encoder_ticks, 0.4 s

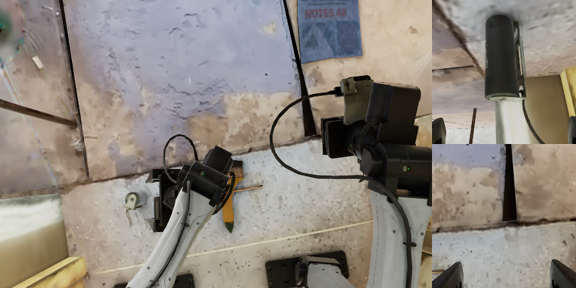R joints -13 86 94 -77 -5 -12, 318 -252 256, 37 0 -93, -1 -100 0, 59. L joints -35 98 70 -87 -35 53, 228 146 131, 5 66 -75, -99 10 3, 81. Camera 244 -6 963, 10 -1 -99, -15 -99 -1
1899,3028,3123,1171,1995,1911,59,1645,3160,2849,1054,1653,2655,81

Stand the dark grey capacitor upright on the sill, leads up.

1899,3028,3123,1171,1995,1911,60,1638,3164,2870,1044,1667,2629,82
